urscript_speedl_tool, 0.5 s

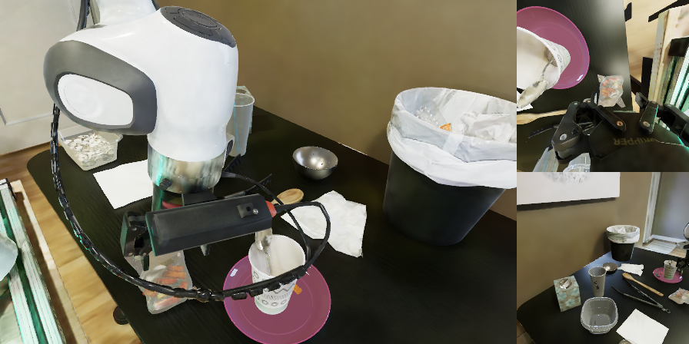R -108 388 332, -17 98 5, -88 -13 -47, 88. Camera 498, 3 56 83, 100 -5 0

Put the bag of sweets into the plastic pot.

speedl(in_tool([-0.012, 0.000, 0.034, -0.01, 0.05, 0.02]), a=5)
rq_move(0)
